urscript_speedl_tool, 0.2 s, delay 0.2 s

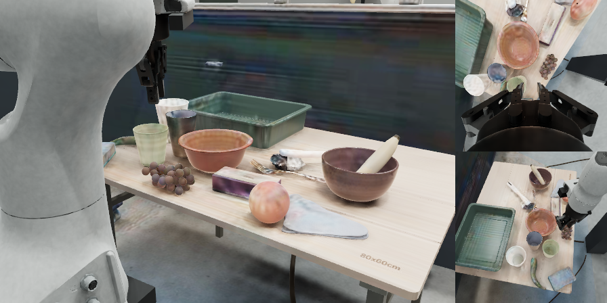R -146 176 827, 3 99 11, -13 12 -98, 32. Camera 363, 0 35 94, 100 0 0

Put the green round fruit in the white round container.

speedl(in_tool([-0.027, -0.019, 0.036, 0.03, -0.01, -0.07]), a=5)
rq_move(159)
